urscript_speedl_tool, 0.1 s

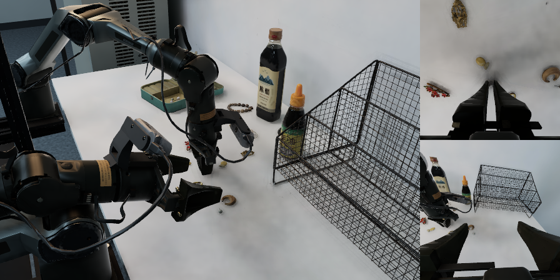R -21 357 459, 86 30 42, 47 -13 -87, 100. L -10 494 676, 5 100 3, 23 2 -97, 8. Camera 507, 0 53 85, 100 0 0

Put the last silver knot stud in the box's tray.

speedl(in_tool([0.000, 0.000, 0.000, 0.00, 0.00, 0.00]), a=5) # right
rq_move(0) # right
speedl(in_tool([0.000, 0.000, 0.000, 0.00, 0.00, 0.00]), a=5) # left
rq_move(255) # left
